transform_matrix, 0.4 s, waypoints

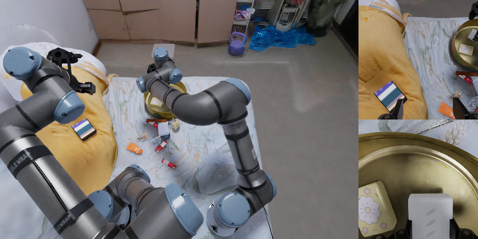R 723 43 87, 10 -2 -99, 82 -56 9, 46. L 372 323 467, 48 3 -88, 4 -100 -1, 65. Camera -133 -48 1048, 55 0 -83, 1 -100 0
right matrix: 0.561 0.822 0.100 0.723 0.827 -0.562 -0.022 0.043 0.038 0.095 -0.995 0.087; gripper: 0.046
left matrix: 0.877 0.042 0.479 0.372 0.030 -0.999 0.032 0.323 0.480 -0.013 -0.877 0.467; gripper: 0.065

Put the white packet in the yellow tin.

right matrix: 0.561 0.822 0.098 0.725 0.827 -0.562 -0.023 0.042 0.036 0.094 -0.995 0.065; gripper: 0.006
left matrix: 0.877 0.042 0.479 0.372 0.030 -0.999 0.032 0.323 0.480 -0.014 -0.877 0.467
